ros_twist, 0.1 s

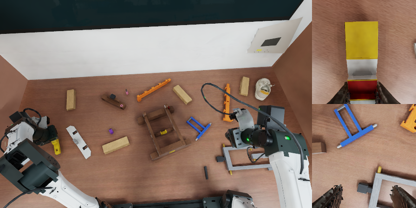R 253 -279 221, 42 9 -90, 18 -98 -1, 48. L 356 556 34, 18 5 -98, 37 -93 2, 22. Camera 57 43 865, 48 -3 -88, -7 -100 -1

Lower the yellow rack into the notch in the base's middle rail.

right_twist: {linear: {x: 0.000, y: 0.000, z: 0.000}, angular: {x: 0.00, y: 0.00, z: 0.00}}
right_gripper: {position: 0.048}
left_twist: {linear: {x: 0.003, y: -0.248, z: 0.116}, angular: {x: 0.01, y: -0.06, z: -0.06}}
left_gripper: {position: 0.000}
